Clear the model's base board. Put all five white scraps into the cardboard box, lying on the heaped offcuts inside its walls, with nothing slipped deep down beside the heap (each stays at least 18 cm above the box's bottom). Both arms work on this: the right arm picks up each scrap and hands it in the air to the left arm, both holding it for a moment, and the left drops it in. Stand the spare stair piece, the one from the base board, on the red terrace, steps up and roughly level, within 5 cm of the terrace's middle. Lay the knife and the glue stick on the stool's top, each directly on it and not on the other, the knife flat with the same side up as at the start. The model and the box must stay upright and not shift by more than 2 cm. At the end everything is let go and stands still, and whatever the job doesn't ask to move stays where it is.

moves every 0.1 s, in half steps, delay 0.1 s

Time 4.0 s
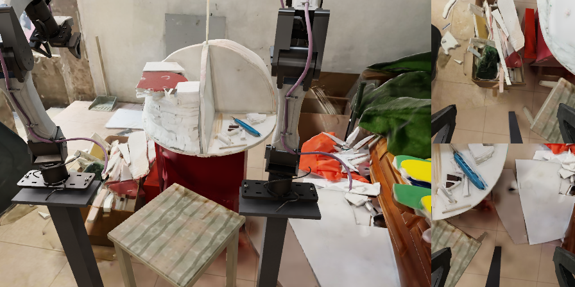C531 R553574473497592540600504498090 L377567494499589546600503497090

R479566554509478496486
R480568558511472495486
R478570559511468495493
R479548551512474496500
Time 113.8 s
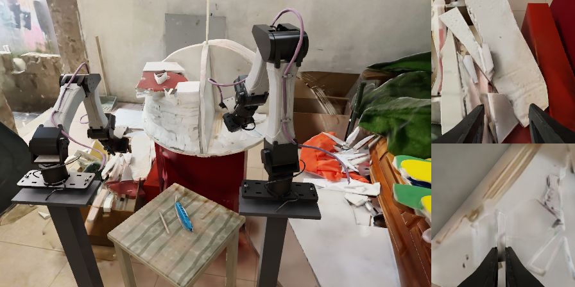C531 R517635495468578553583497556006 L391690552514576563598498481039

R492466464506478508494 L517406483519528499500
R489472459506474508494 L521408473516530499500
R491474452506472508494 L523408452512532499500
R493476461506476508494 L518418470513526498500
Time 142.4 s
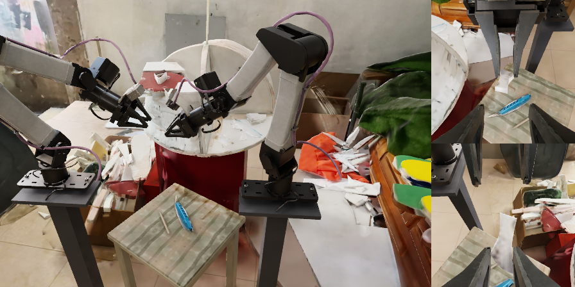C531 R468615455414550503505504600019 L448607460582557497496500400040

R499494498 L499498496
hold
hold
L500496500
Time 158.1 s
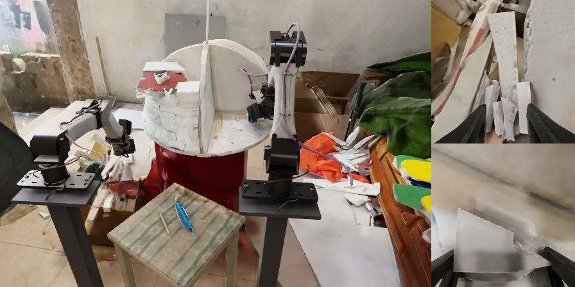C531 R545642530476578558592498540070 L381710578475573564594501535036

R500470507506500498490 L498464477500500500500
R499458506507500500490 L504442461501506494500
R500448503507500500490 L511408470509510491500
R500438500507500500490 L520384483518514487500
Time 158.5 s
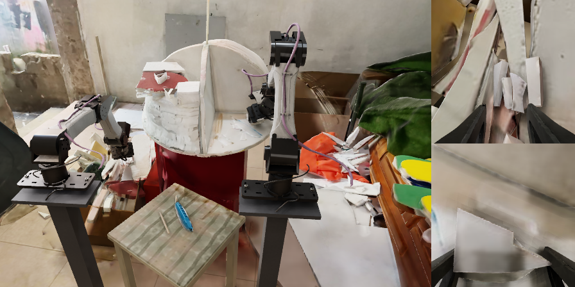C531 R544641530476578558592498540070 L381709567476577559594502534036

R500444500506500498490 L521402505519514489500
R491444484504498499490 L525416494518518487500
R484448467503494500490 L529430475513522484500
R480446453500492500490 L531432447509526481500
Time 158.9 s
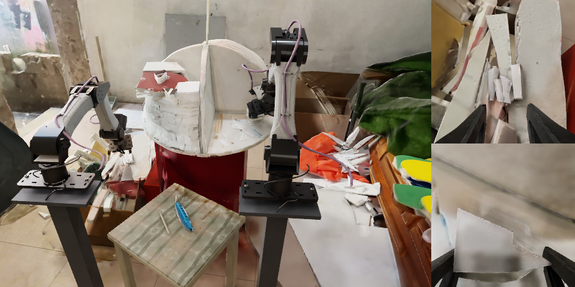C531 R544636528476577560591497541070 L385697564485574565596495528036

R479446466503492500490 L523436467510522483500
R471450462504490499490 L522424475513522481500
R464458449503488500490 L525420473512524479500
R460464435503484500490 L530418452510526479500
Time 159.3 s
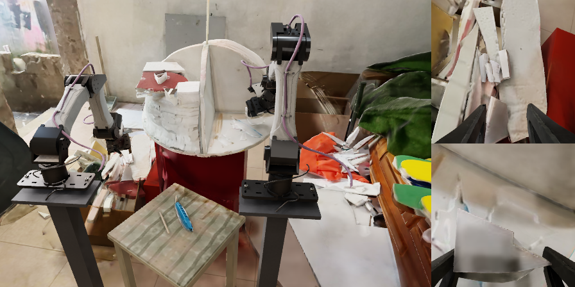C531 R541632521473577558590497544070 L389689555497574567597486519036

R468462454504488502490 L528432466509524481500
R467462457506486501490 L529432465508524480500
R464466452506486501490 L531434457507526478500
R458468439506484501490 L533430438503528476500
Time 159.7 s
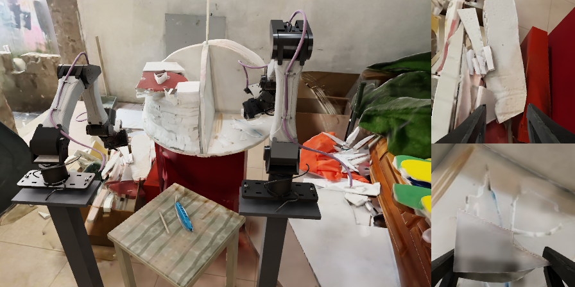C531 R537629512469577556587498550070 L393681548511573567597477509036

R465468454506486501490 L527438454505524479500
R466466458507486503490 L531436457505526479500
R465466454507486503490 L533436450504526478500
R459470438504484502490 L536432433500530476500
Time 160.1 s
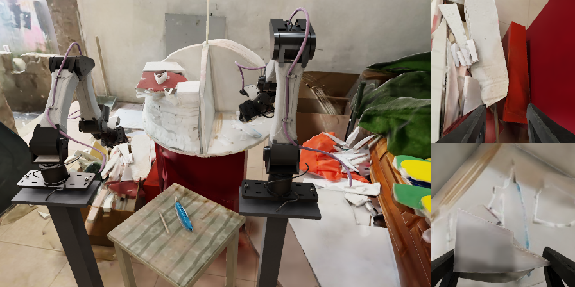C531 R532627504465576555583498556070 L397673540525571566594467500036

R465470454506486501490 L531442447501524480500
R465472454504486502490 L533444445499526481509
R463476448504486502490 L535448434495528479509
R457478435501484502490 L538446418491530477505
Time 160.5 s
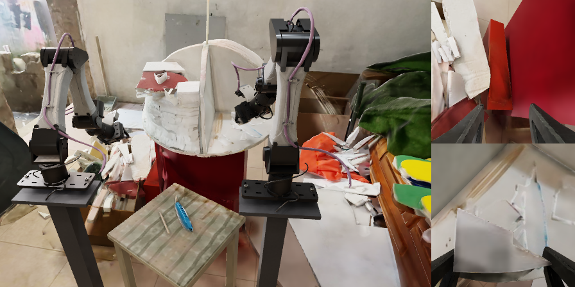C531 R528625496460575554579498561070 L401664533537568563591459490044

R464478449501488502490 L531456432491524480500
R466478451501488502490 L534456430491526480500
R465480446501488502490 L538456422487528478500
R459482434500486503490 L540452406483530475500
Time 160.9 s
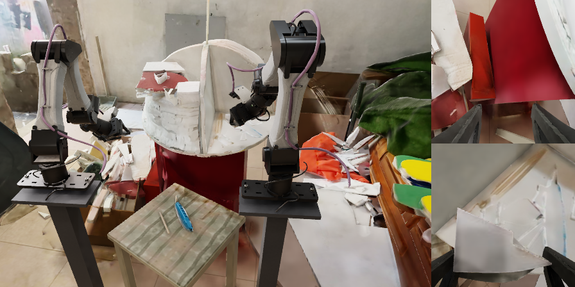C531 R522623488456574551574498567070 L405656525549566557586451482044

R466482448500488503490 L533460421487524478500
R466482451500488503490 L536462419485524479500
R461484447498488504490 L539464409481526477500
R453484436498486504490 L542456400478528476500
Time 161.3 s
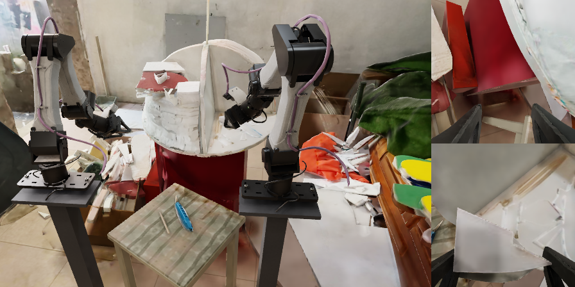C531 R517620480452573549568497573070 L410649516560564549579444477044

R464484449498492504490 L535460417482524478500
R467486452498492504490 L537462413481526479510
R464488452497494502490 L538464405477526477510
R455488443497492502490 L542458393473528475505
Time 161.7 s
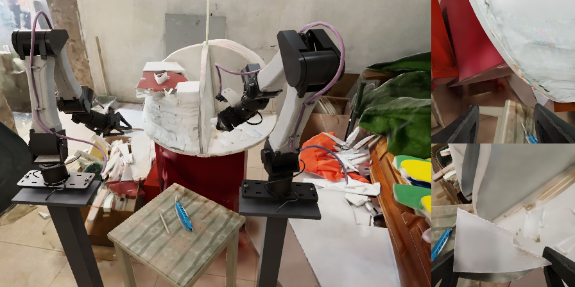C531 R510618473446571545562498579070 L414641508568562539573437472053

R467488457497496502490 L537464406477524477500
R468488461498498501490 L540462404475526478500
R464490462498498501490 L543462397472528478500
R452490453500494503490 L547454389470530475500
